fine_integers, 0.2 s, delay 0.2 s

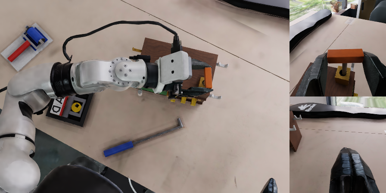R 234 -266 142, 96 17 -21, 17 -99 0, 0. L 350 -51 180, 50 -83 -25, -86 -51 0, 42. Camera 146 -27 832, 17 10 -98, 50 -87 0
23362,-26599,14162,-23519,-2005,-19056,0,35042,-5113,17978,18279,-10340,14101,4150

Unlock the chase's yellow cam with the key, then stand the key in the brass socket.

23365,-26571,14177,-23523,-2006,-19062,0,35191,-5102,17574,18310,-10311,14082,0
